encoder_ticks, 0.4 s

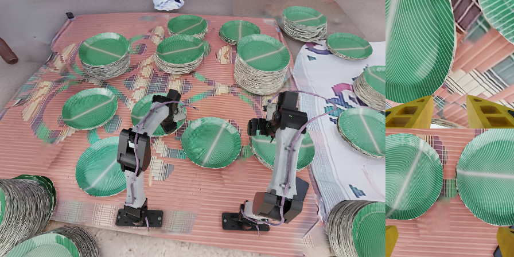R joints -14 79 97 -82 -7 -10, 285 -279 299, 46 1 -89, -2 -100 -2, 94. L joints -17 112 98 -66 -11 36, 404 141 129, 21 13 -97, -76 -60 -25, 31. Camera -185 -5 982, 57 2 -82, 3 -100 0
1894,2944,3155,1115,1972,1932,94,1860,3326,3165,1296,1927,2462,31

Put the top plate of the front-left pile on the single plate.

1894,2944,3155,1115,1972,1932,94,1840,3385,3198,1314,1908,2501,31
